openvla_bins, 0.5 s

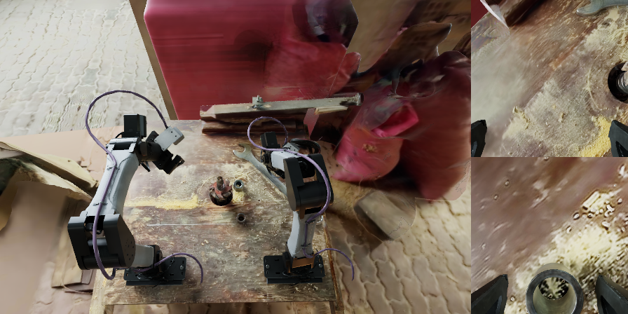R 190 34 1077, 34 12 93, 71 62 -33, 64. L -217 -14 889, 38 2 93, 70 65 -30, 90. Camera 977, 1 -49 -87

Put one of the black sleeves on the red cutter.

128 128 128 128 128 128 180 128 129 128 127 128 128 255
